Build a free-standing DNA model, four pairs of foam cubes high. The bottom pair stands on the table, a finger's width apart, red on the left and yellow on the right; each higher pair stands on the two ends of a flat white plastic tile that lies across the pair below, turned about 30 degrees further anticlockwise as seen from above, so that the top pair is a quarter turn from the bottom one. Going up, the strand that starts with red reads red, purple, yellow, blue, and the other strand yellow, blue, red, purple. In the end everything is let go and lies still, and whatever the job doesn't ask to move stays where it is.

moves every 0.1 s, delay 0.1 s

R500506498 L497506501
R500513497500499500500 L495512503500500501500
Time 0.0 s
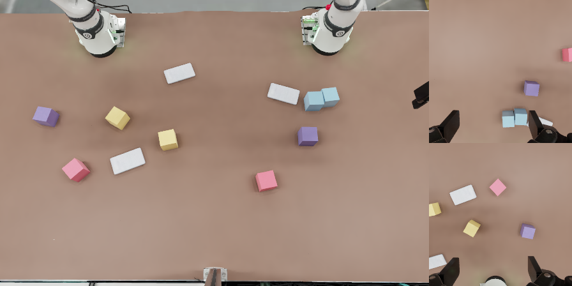C571 R361640337500599511400500496086e366594445 L630650324501600500400501494086e630595442

R501525494499497500500 L490524505
R501535491499495500500 L485533507
R501542490499492500500 L481539510499501501500
R501545490499491500500 L478541513
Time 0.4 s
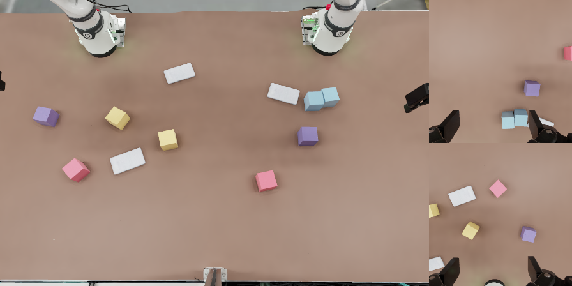C571 R361647335500599511400500494086e366594445 L629658324501600501400501495086e630595442

R501545490498490500500 L477539516
R501545490498490501500 L478538518
R501544491498489501500 L479537519498500502500
R501544491498489501500 L479537519
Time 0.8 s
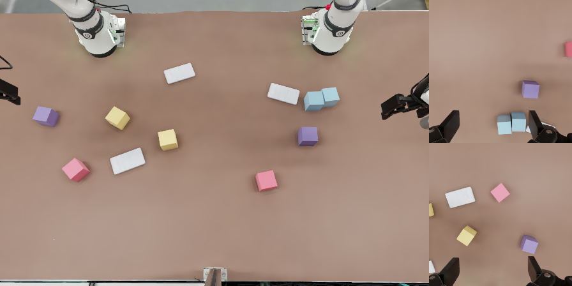C571 R361661331500600510401501486086e366594444 L623672326501600502400501497086e629595444

R500544490498489501500 L480537518
R499544490498490501500 L479537517
R499543490498490501500 L479537517498499501500
R499543490498489501500 L479537517
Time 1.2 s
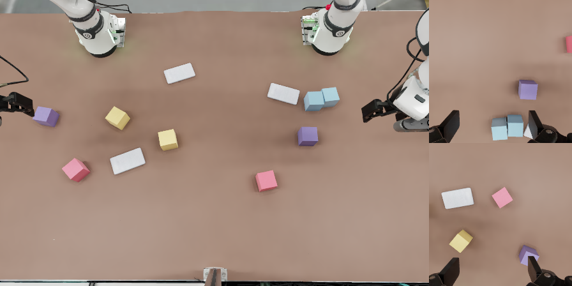C571 R362675328500600508403502477086e366595442 L617685329501600502400501498086e628594445

R500543489498489501500 L479537517498500501500
R500543489498489501500 L479537516
R500543489498489501500 L479537515
R500543489498489501500 L479537514
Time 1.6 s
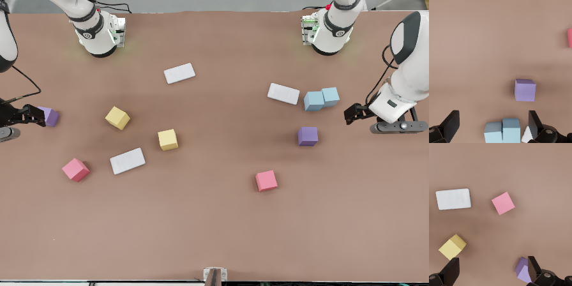C571 R362689325499600507405502468086e366596438 L612697333501600502400501499086e627594446

R500543489498490501500 L479538512498500501500
R500543489498490501500 L479540511
R500544488498490501500 L479542510
R501544488498489501500 L479543509
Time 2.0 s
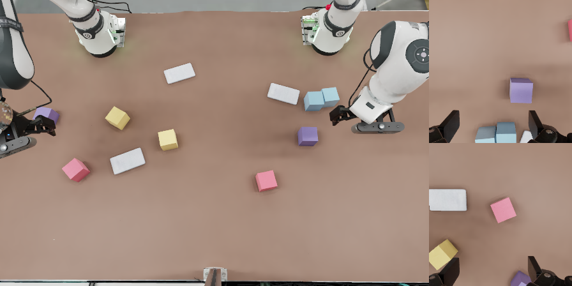C571 R362701322499600505408501461086e366597434 L607708336501600501400501500086e627594445

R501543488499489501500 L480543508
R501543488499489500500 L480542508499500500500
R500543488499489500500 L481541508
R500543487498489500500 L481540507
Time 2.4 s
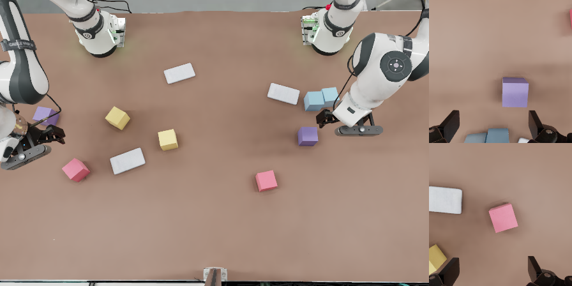C571 R362716319499600504412501452086e367601426 L601722340500600501400500501086e625596440

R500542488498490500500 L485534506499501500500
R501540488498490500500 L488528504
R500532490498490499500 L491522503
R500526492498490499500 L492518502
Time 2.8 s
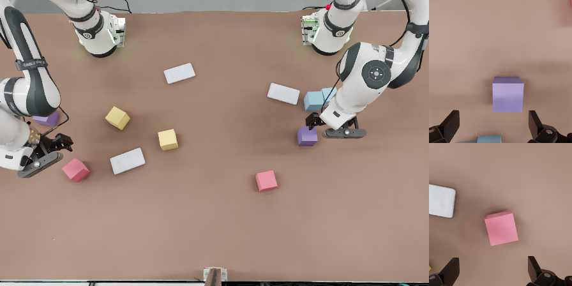C571 R363729316498600503417500444086e367605419 L596733342499600501400498502086e624598435

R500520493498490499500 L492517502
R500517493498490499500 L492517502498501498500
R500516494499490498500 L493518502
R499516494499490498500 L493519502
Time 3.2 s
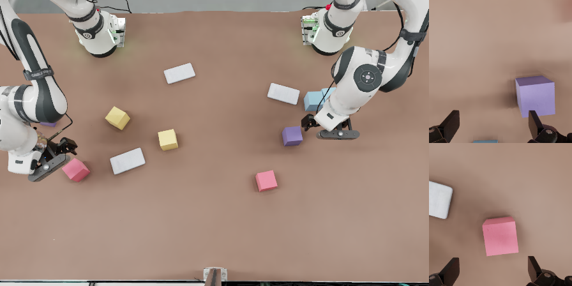C571 R363736314499600502423500437086e367608415 L594738343499600501400499503086e623599431

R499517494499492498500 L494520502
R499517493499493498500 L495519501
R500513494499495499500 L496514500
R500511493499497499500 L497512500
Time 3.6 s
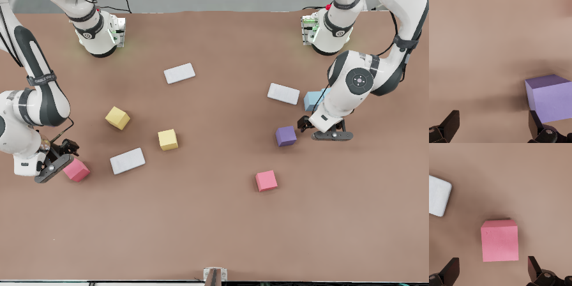C571 R363741313499600501427500431086e366610413 L592744344499600501400499503086e622600428

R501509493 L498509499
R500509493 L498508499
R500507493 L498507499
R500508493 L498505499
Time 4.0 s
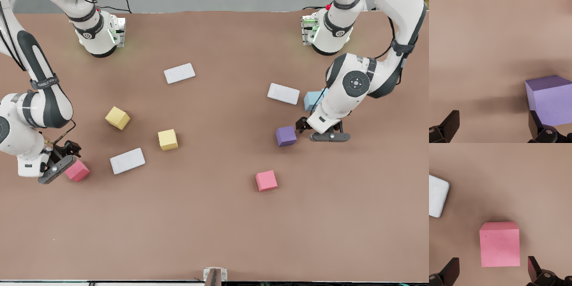C571 R363745313499600501428500431086e366611411 L592747344499600501400499503086e622601426

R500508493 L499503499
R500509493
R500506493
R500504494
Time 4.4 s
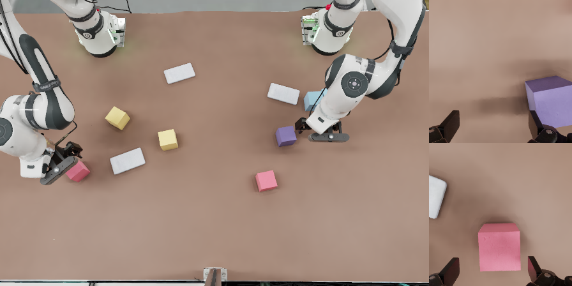C571 R363747313499600501428500431086e366612410 L592748344499600501400499503086e622602425

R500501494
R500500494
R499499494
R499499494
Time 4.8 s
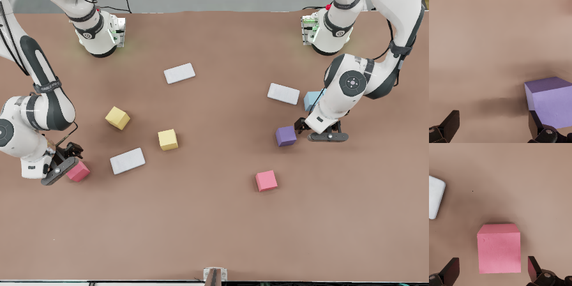C571 R363748313499600501428500431086e366613409 L591748344500600500400500503086e622602425

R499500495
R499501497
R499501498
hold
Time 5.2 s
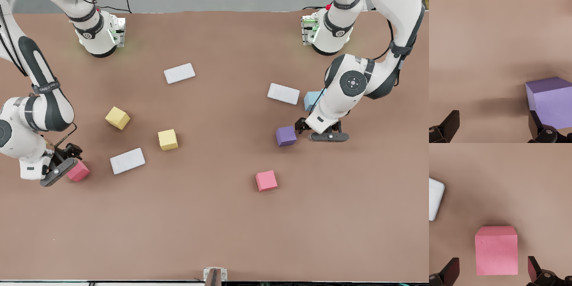C571 R363748312500600501428500430086e365613409 L592748344500600500400500503086e622602425

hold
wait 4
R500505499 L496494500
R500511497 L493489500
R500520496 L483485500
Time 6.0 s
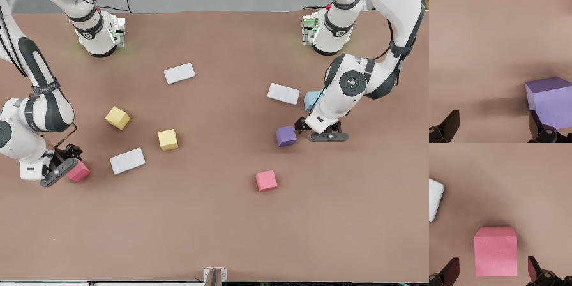C571 R363748311500600500429500430086e365614408 L591748344500600500400500503086e621602425

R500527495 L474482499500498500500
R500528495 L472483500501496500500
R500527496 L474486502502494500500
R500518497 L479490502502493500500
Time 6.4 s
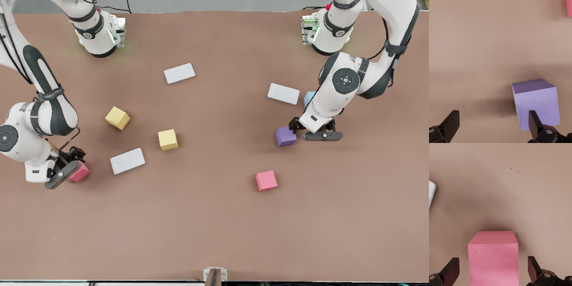C571 R363755311500600501429500430086e365617405 L584746344499600498400499501086e620602426

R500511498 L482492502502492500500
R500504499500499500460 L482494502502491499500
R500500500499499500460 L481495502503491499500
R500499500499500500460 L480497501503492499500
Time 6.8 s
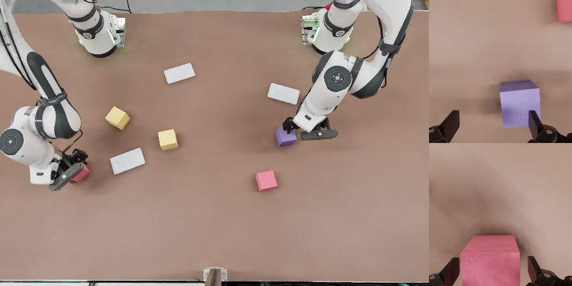C571 R363759310500600501429501430078e365619403 L579744344499600498400499493086e618602426

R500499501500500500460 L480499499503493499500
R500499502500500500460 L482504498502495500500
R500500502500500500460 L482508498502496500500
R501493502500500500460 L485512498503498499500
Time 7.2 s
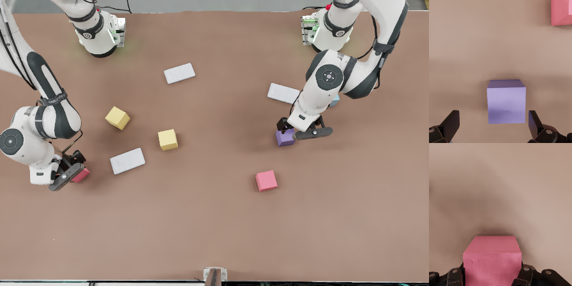C571 R363759310500600500429500429054e365619403 L573743345499600498401499486086e617602426

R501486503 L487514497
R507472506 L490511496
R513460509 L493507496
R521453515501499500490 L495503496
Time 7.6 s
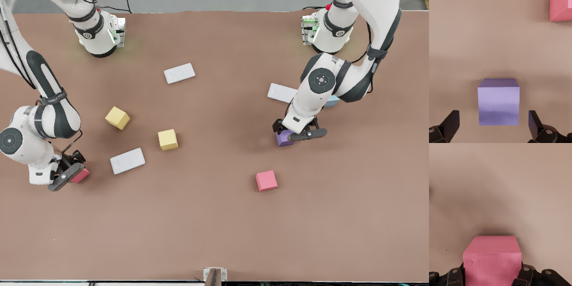C571 R364757309501600499429500429054e365618404 L571747345500600500401500485086e615604423

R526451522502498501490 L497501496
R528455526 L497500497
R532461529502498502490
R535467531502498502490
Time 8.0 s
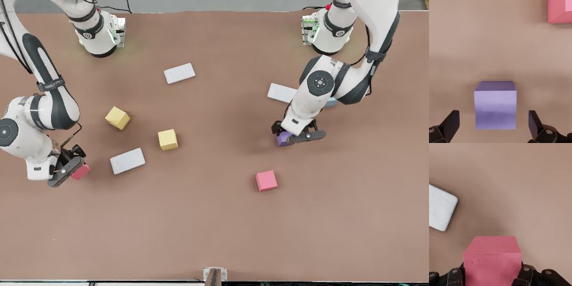C571 R371744310501600498433500426054e367612410 L570747344500600500401500484086e615604422

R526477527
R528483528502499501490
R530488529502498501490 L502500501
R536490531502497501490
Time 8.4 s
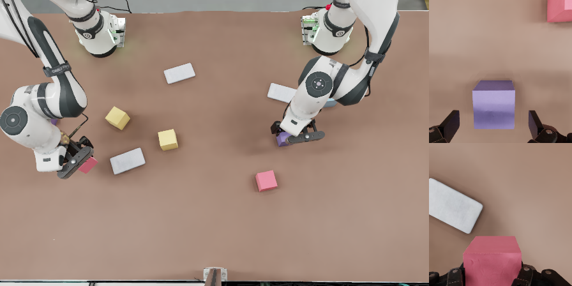C571 R381738315501600498436500423054e369607416 L569747344500600501401500484086e615605422

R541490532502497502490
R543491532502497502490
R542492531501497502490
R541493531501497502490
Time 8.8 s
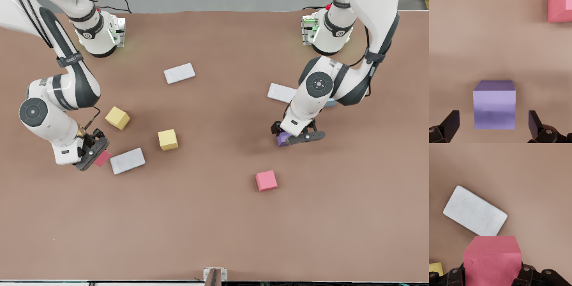C571 R394737321502600499442500419054e372605419 L569747344500600501401500484086e615605422

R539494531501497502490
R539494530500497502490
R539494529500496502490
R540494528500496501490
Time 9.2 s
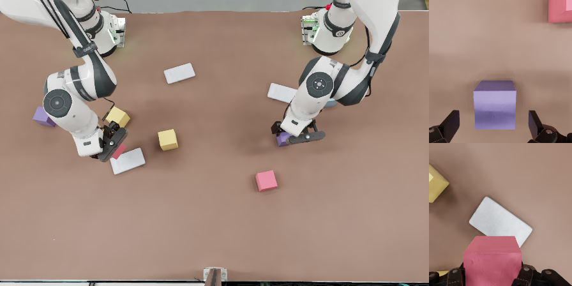C571 R407737327501600500448501415054e375604422 L570747344500600501401500484086e615605422

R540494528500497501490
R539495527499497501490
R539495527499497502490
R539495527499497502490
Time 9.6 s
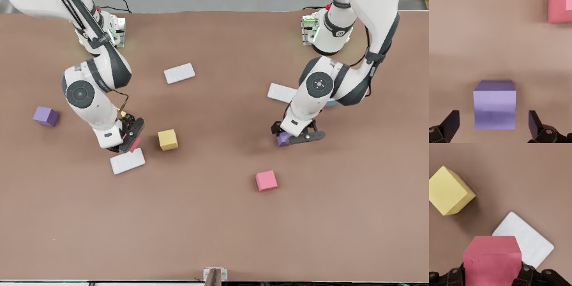C571 R420736334501600501454501411054e379604423 L570747344500600501401500484086e615605422

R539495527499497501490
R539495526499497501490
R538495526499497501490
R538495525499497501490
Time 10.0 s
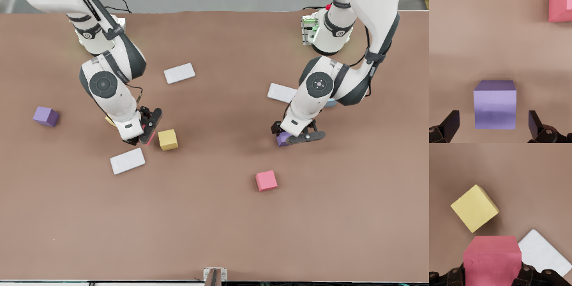C571 R434736340501600501460501408054e382604425 L570747344500600501401501484086e615605422

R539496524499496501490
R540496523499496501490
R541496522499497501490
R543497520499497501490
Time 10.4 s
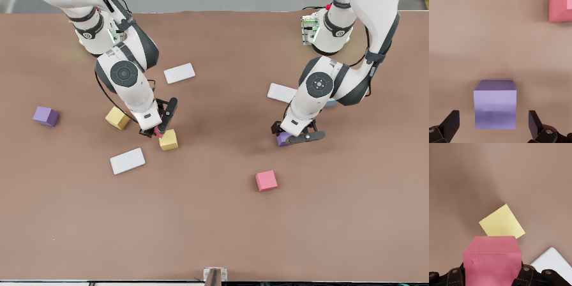C571 R446736347501600501467501405054e385604426 L570747344500600501401501484086e615605422

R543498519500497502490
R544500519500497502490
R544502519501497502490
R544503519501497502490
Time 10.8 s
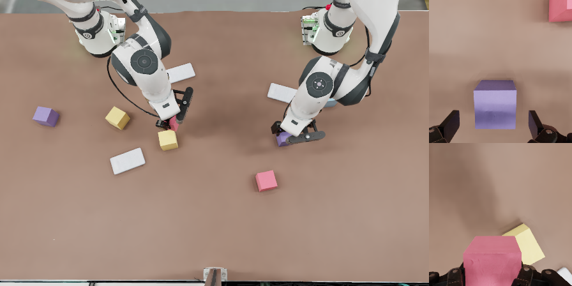C571 R457735353502600499473500404054e388604427 L570747344500600501401501484086e615605422

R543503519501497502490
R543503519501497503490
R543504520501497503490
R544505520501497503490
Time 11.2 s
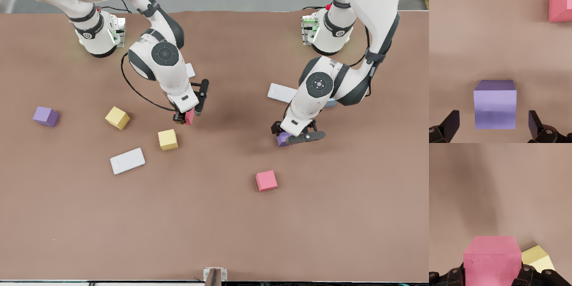C571 R472735359502600499481499402054e393607426 L570747344500600501401501484086e615605422

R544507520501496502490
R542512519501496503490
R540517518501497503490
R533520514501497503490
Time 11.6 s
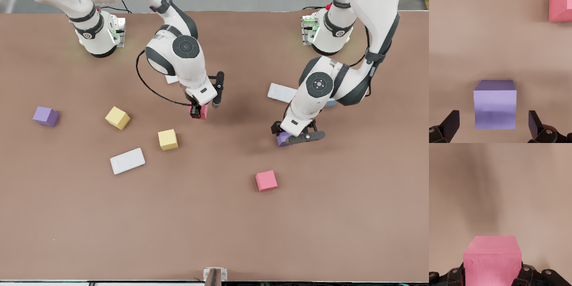C571 R485737365502600499488499401054e398610424 L570747344500600501401501484086e615605422

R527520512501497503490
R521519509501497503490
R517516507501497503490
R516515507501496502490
